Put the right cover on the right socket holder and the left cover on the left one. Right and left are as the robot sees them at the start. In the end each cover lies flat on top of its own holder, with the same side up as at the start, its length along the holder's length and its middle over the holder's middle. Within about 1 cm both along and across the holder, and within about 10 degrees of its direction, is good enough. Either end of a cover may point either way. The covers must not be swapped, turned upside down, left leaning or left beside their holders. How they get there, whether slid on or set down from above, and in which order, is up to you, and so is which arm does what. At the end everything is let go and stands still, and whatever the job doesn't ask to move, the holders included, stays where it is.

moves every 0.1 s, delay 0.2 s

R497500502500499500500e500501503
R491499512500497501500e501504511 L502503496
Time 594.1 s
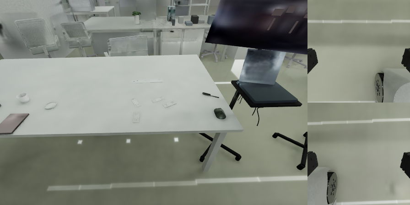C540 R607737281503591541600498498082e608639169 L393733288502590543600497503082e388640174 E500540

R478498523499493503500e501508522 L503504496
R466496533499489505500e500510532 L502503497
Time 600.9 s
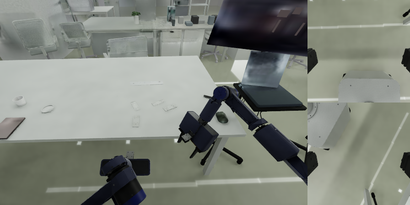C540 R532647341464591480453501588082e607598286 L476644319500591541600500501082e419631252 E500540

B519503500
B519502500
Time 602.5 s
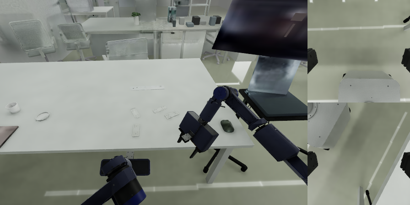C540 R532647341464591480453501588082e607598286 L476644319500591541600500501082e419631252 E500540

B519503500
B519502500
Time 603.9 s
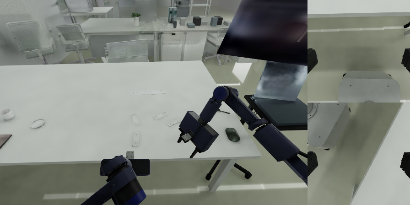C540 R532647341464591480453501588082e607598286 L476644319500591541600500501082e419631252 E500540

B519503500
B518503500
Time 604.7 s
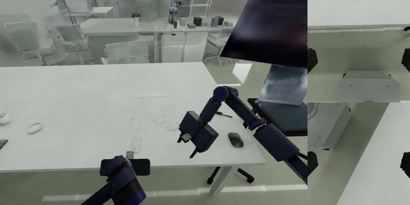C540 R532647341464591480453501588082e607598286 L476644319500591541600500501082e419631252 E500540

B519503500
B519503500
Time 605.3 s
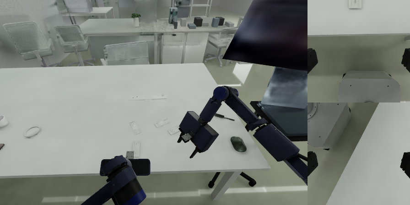C540 R532647341464591480453501588082e607598286 L476644319500591541600500501082e419631252 E500540

B519503500
B519503500
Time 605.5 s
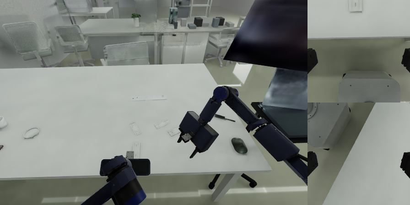C540 R532647341464591480453501588082e607598286 L476644319500591541600500501082e419631252 E500540

B519503500
B519503500
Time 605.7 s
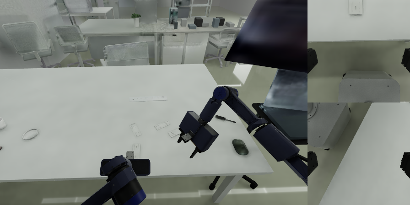C540 R532647341464591480453501588082e607598286 L476644319500591541600500501082e419631252 E500540

B519503500
B519502500
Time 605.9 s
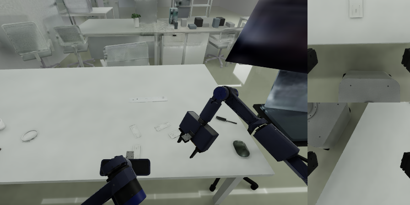C540 R532647341464591480453501588082e607598286 L476644319500591541600500501082e419631252 E500540

B519502500
B519502500
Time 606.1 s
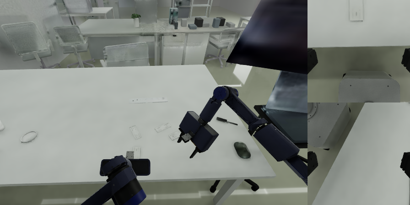C540 R532647341464591480453501588082e607598286 L476644319500591541600500501082e419631252 E500540

B519503500
B519503500
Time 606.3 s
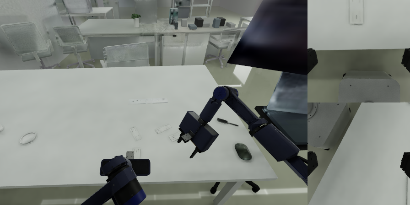C540 R532647341464591480453501588082e607598286 L476644319500591541600500501082e419631252 E500540

B519503500
B519503500
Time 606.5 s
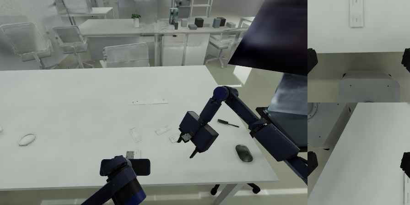C540 R532647341464591480453501588082e607598286 L476644319500591541600500501082e419631252 E500540

B519503500
B519503500
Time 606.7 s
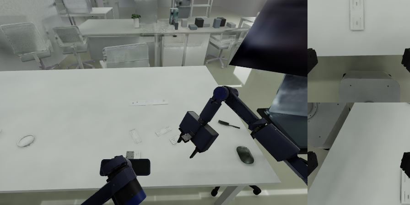C540 R532647341464591480453501588082e607598286 L476644319500591541600500501082e419631252 E500540

B519503500
B519503500
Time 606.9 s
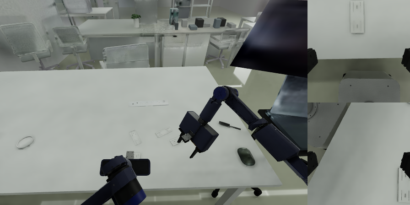C540 R532647341464591480453501588082e607598286 L476644319500591541600500501082e419631252 E500540

B519503500
B519503500
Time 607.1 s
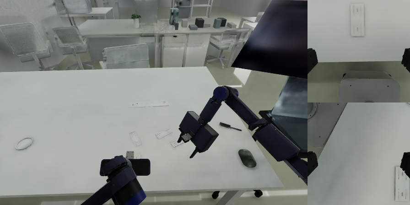C540 R532647341464591480453501588082e607598286 L476644319500591541600500501082e419631252 E500540

B519503500
B519503500
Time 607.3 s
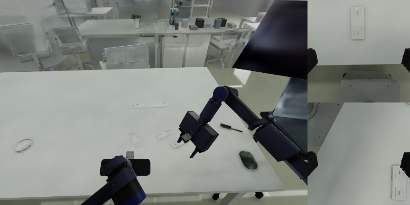C540 R532647341464591480453501588082e607598286 L476644319500591541600500501082e419631252 E500540

B519503500
B519502500
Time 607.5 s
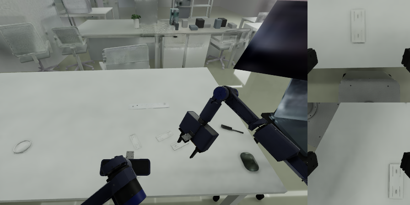C540 R532647341464591480453501588082e607598286 L476644319500591541600500501082e419631252 E500540

B519502500
B519502500
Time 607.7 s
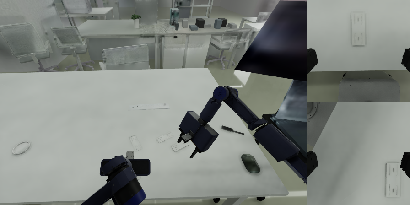C540 R532647341464591480453501588082e607598286 L476644319500591541600500501082e419631252 E500540

B519503500
B519503500
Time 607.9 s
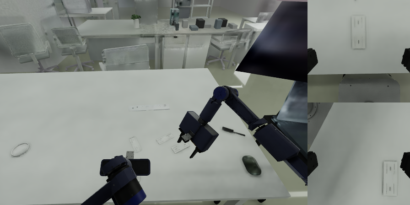C540 R532647341464591480453501588082e607598286 L476644319500591541600500501082e419631252 E500540

B519503500
B519503500
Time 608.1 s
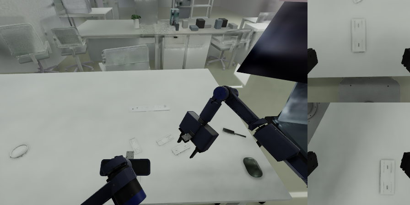C540 R532647341464591480453501588082e607598286 L476644319500591541600500501082e419631252 E500540

B519503500
B519503500
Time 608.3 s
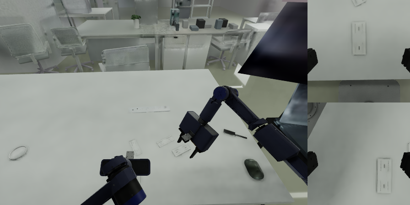C540 R532647341464591480453501588082e607598286 L476644319500591541600500501082e419631252 E500540

B519503500
B519503500
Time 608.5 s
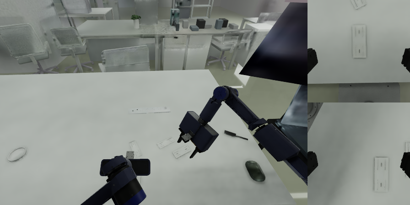C540 R532647341464591480453501588082e607598286 L476644319500591541600500501082e419631252 E500540

B519503500
B519503500
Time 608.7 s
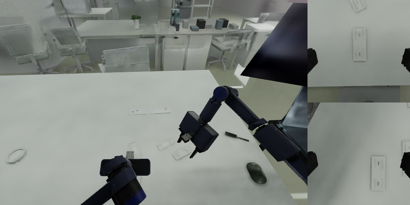C540 R532647341464591480453501588082e607598286 L476644319500591541600500501082e419631252 E500540

B519503500
B519503500
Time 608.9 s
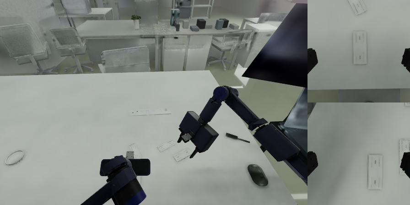C540 R532647341464591480453501588082e607598286 L476644319500591541600500501082e419631252 E500540

B519502500
B519502500
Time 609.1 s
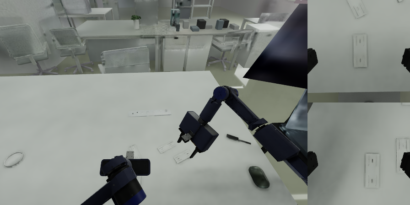C540 R532647341464591480453501588082e607598286 L476644319500591541600500501082e419631252 E500540

B519502500
B519503500
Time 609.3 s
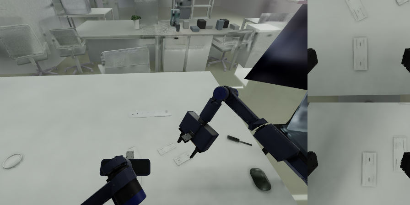C540 R532647341464591480453501588082e607598286 L476644319500591541600500501082e419631252 E500540

B519503500
B519503500
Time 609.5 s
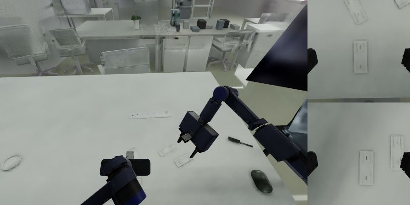C540 R532647341464591480453501588082e607598286 L476644319500591541600500501082e419631252 E500540

B519503500
B519503500
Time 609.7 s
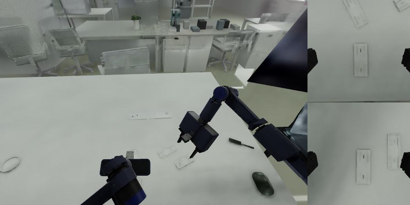C540 R532647341464591480453501588082e607598286 L476644319500591541600500501082e419631252 E500540

B519503500
B519503500
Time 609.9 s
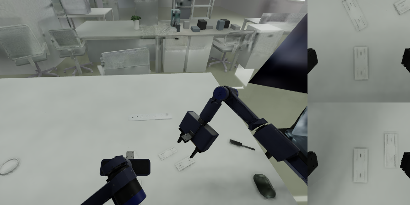C540 R532647341464591480453501588082e607598286 L476644319500591541600500501082e419631252 E500540

B519503500
B519503500
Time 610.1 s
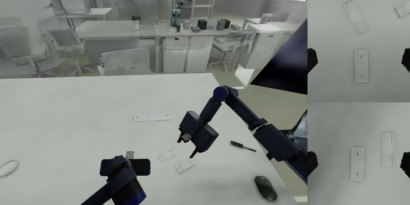C540 R532647341464591480453501588082e607598286 L476644319500591541600500501082e419631252 E500540

B519503500
B514502500
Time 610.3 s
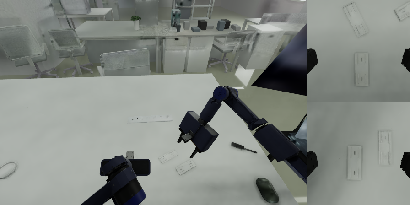C540 R532647341464591480453501588082e607598286 L476644319500591541600500501082e419631252 E500540

B509502500
hold
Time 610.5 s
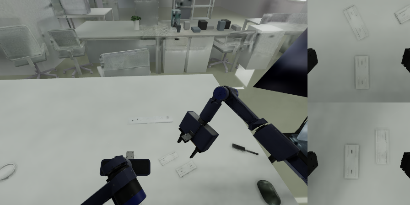C540 R532647341464591480453501588082e607598286 L476644319500591541600500501082e419631252 E500540

hold
hold
